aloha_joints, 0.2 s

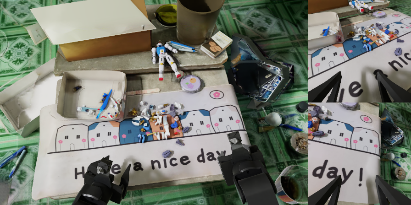R joints -12 7 14 -102 3 4 67, 479 -161 66, 72 0 -69, 25 -94 25, 56. L joints 4 12 23 101 -3 -45 -40, 449 157 48, 83 -32 -45, -36 -93 -1, 62. Camera 250 55 787, 47 0 -88, 0 -100 0
[0.063, 0.207, 0.397, 1.770, -0.055, -0.785, -0.704, 0.62, -0.209, 0.129, 0.238, -1.780, 0.056, 0.074, 1.172, 0.56]

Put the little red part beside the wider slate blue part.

[0.109, 0.180, 0.358, 1.722, -0.021, -0.850, -0.735, 0.51, -0.271, 0.042, 0.265, -1.713, 0.080, 0.039, 1.194, 0.43]
